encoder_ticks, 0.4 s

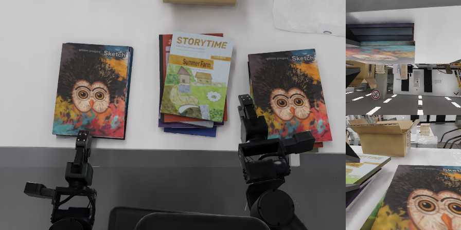R joints 12 -23 33 -107 -104 -24 -21, 416 -128 105, 84 20 -50, -48 -12 -87, 32. L joints 24 38 -39 -97 134 -36 -40, 301 279 55, 99 2 -16, 16 1 99, 31. Camera 138 31 1152, 22 2 -98, 9 -100 0
2181,1788,2424,827,869,1777,1810,32,2318,2486,1600,947,3575,1634,1594,31

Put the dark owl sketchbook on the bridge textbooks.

2181,1788,2424,827,869,1777,1810,31,2313,2485,1600,950,3577,1636,1600,32
